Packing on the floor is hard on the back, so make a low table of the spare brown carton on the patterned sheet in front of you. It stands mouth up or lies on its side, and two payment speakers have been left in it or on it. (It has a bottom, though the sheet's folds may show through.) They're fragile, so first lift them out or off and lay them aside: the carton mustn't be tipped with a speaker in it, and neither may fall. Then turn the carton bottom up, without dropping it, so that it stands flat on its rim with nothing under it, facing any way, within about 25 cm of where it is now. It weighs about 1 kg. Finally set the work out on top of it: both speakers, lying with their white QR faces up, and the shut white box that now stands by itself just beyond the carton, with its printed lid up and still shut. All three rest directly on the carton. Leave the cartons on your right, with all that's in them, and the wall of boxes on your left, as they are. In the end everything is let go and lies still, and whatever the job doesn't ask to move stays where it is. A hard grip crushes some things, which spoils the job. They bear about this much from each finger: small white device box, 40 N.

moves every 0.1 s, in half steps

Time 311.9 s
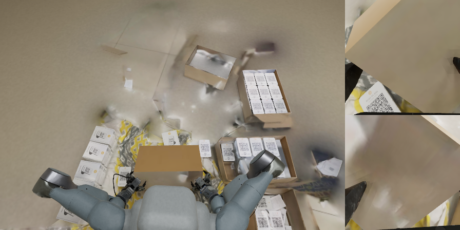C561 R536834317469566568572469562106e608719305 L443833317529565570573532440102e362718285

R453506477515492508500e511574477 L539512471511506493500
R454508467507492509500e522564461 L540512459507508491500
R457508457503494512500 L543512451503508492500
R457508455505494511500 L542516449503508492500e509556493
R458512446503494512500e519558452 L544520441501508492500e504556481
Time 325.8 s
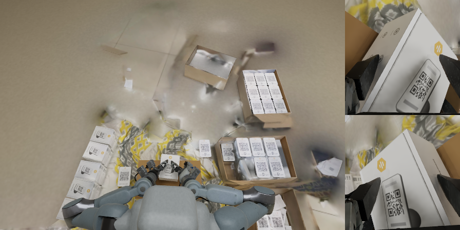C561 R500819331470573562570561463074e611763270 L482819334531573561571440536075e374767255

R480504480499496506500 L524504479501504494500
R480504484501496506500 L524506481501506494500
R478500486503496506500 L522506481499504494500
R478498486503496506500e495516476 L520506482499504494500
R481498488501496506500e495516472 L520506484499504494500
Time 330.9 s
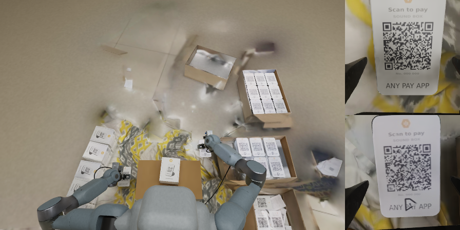C561 R562872377499599517600501501101e602751298 L403874322500599517600500501101e359742253

L494500501
L494500503
L494500503
L494498503
L494500503
L494500503
L494500503
L494500501
L496500500
L496498500
L496498500
L496498500
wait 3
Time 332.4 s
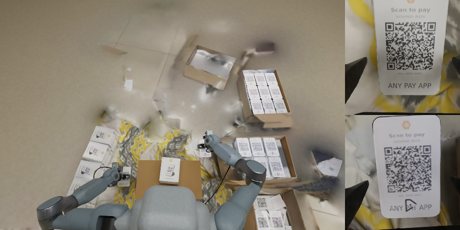C561 R562872377499598517600501501101e601751298 L402874322500599517600500501101e359742254

hold
R502512504 L500510504
R503524506502502498500 L501518508502500500500
R504526504 L501524508
R504526498e484488522 L500524504
R504522500e485480526 L500522504
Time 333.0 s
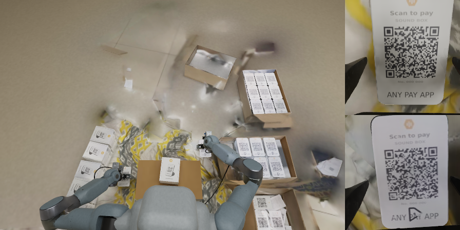C561 R561877378499598518600501500101e599751300 L402878323500598518600500501101e361745254

R511516505 L500520502
R507522505 L500524504e506510515
R504528504 L500530504e508514517
R504534500e476502519 L501532506
R504534500e472500521 L500532504
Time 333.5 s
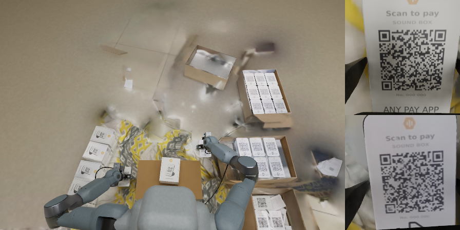C561 R561883379499598518600501500101e594751304 L402884324500598518600500501101e362748256

R506520503498498498480 L500522504500498500480
R506510503500500498480 L500512502500498500480
R506502501500500498460 L500504502500500500460
R504500498500500498460 L500496500500500500460
R502468496500500500460e517464510 L500462502500500500460e485466508
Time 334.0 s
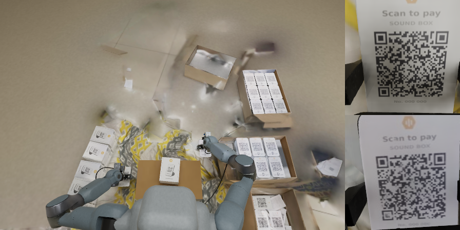C561 R562884379499598517600501500092e593750306 L403885324500599517600500502093e363749257

R502436496498500500460e533444508 L502430502500500500460e477444507
R496416504498498500490 L508414521502504502490
R482416504496500504490 L523414526500506502490
R465418496493500507490 L539398544498506504490
R463412496493500507490 L545382559499508506490
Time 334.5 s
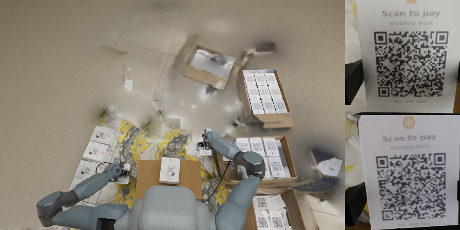C561 R558866377497599512600503499092e599738307 L406864327497599514600504499093e359739260

R460410499491500509490e514440513 L555374572500510504490
R459410497491500509490e508436515 L550374571500510504490
R465408490493500507490 L554378564500508504490
R459410476491500507490 L559380558500510504490
R454412449493500505490 L565390539502508504490
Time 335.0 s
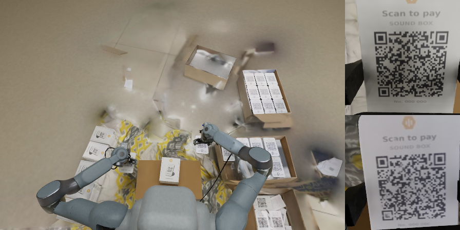C561 R548845372490599503599510497092e603726308 L418835340493599511599507493093e360734272

R447410428e534440480 L567398525504506504490
R450432393502498500490e544454465 L583436490
R454450376506496497490 L581462471506502495490
R460472360507496495490 L574494445505498493490e504498514
R462480357511496493490 L571514432505496491490e503498508
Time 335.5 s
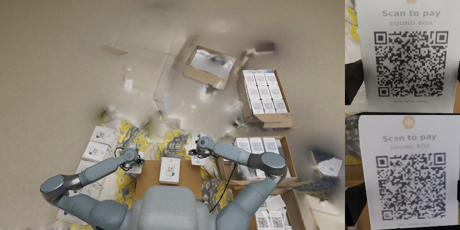C561 R538832346494599509600506496092e612718300 L436824334495599514600506495093e362734278

R464486361511494493490e530528460 L564522428503498492490
R467490367509494495490e520540467 L557520433503498494490
R469496389506498497490 L550522440501498494490
R473498408506498497490 L544524449501498494490
R484510433504498496490 L534528462
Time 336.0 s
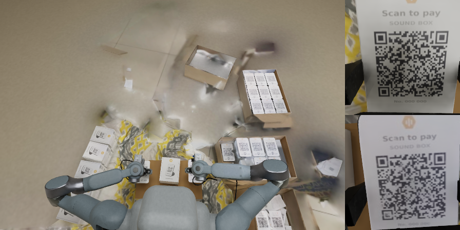C561 R533831320500599517600501497092e616724295 L447830320499598518600502499093e363737278

R485520443502496498490 L528534467500500496490
R493528471 L518534480
R498532482 L509534489
R500526496 L504528498e505504509
R500522500 L502524500e505500509
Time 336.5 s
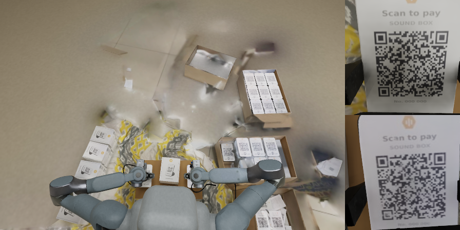C561 R532837315500598518600500499092e614728296 L449837316500599517600500499093e365741279

R498518500 L502518504
R500516500 L503514506
R500508498 L504508502
L504504500
L504502502
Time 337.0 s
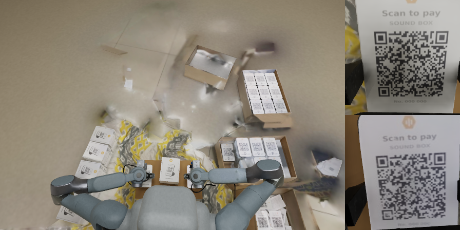C561 R532840315500598518600500498092e613729296 L449840317500599517600500499093e365741280

L504500502
L504500502
L504500502
L504500502
L504500502
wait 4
R500502502 L500504500
L500508500
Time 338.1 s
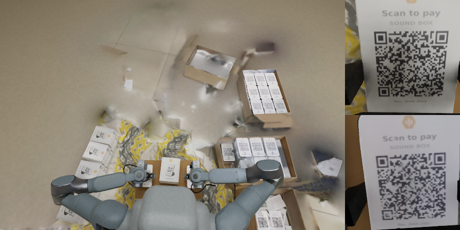C561 R532840315500598518600500499092e613729296 L450840317500598518600500499093e365742280

R500500500500500500514 L500506498500500500514
R500500500500500500510 L500502498500500500510
R500494500500500500509 L500496496500500500509
R500490498 L499490494
R501462494 L497462490
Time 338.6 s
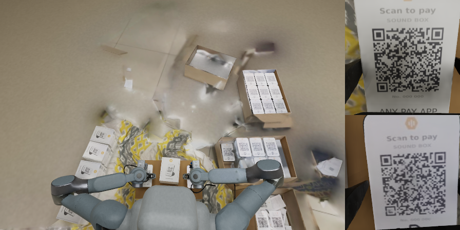C561 R531838314500598518600500499101e614728296 L450839316501598517600500498101e365741279

R503438490 L495436491
R503420494 L495418494
R506416495 L493414495
R525428509 L473426507
R542442519 L456440517
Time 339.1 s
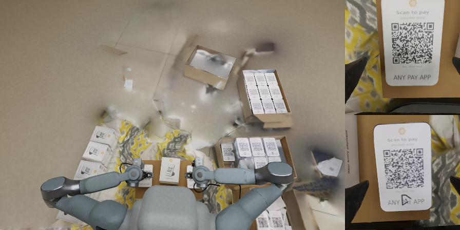C561 R535820313500599517600500499101e619720291 L446821315501599517600500498101e361733276

R532468514 L466466516
R511488507 L487486508
L500498498
hold
hold
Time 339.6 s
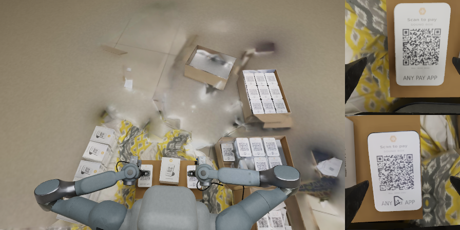C561 R537817315500598518600500499101e622717287 L444818317500598518600500499101e359729273

hold
hold
hold
hold
hold
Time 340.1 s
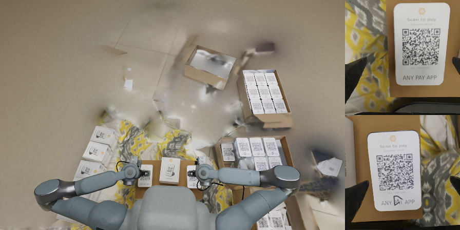C561 R537817315500598518600500499101e622717287 L444818317501598518600500498101e359729273

hold
hold
hold
hold
hold
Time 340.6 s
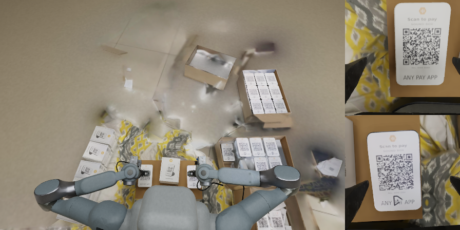C561 R538817315500598518600500499101e622717287 L444818316500598518600500499101e359729273

done
